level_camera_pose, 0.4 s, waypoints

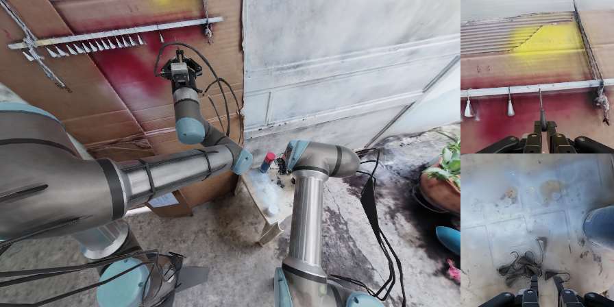R 325 1115 599, -10 99 -9, -22 7 97, 20. L -185 245 591, -18 -27 95, 97 10 22, 10. Camera 1214, -5 81 58, 100 6 0
R581779400490599491478507597020 L454561398482473595597510522010

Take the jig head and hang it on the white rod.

R582792399490599491478507597021 L451552405481473595597511522000
